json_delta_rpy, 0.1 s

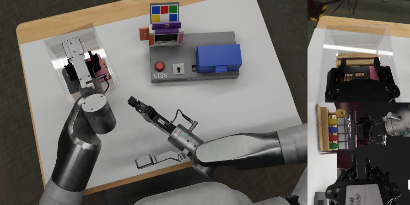R 359 21 124, 80 61 0, 0 0 100, 15. L 520 132 128, 81 11 -57, 13 -99 -1, 55. Camera 116 32 1058, 24 -7 -97, -27 -96 0

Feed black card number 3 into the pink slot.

{"right": {"grip": 0.22}, "left": {"position": {"x": -8.7, "y": -1.5, "z": 0.2}}}
